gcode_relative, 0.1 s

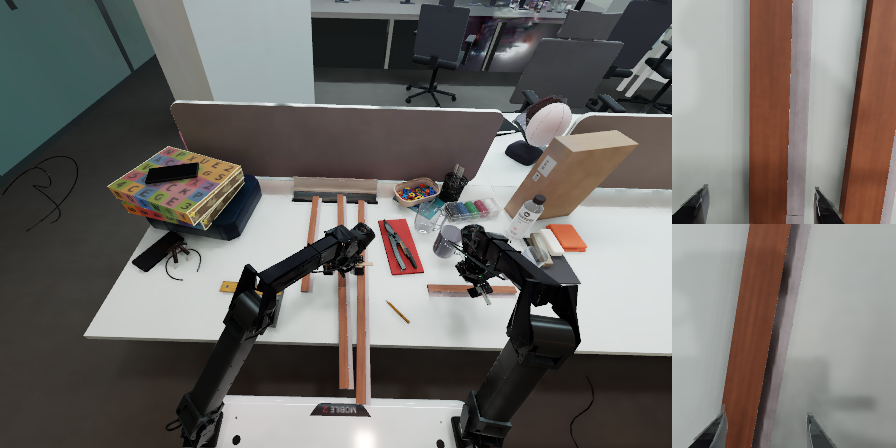R 355 -401 59, 6 -31 -95, -98 -18 0, 38. L 403 -10 57, 30 2 -95, 3 -100 -1, 47. Camera -59 14 813, 66 0 -76, 2 -100 2

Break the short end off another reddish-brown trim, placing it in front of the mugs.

T1 G91 G1 X-3.5 Y11.5 Z0.7 A-0.3 B-0.3 C2.3 S38.8
T2 G91 G1 X0.0 Y0.0 Z0.0 A0.0 B0.0 C0.0 S48.4
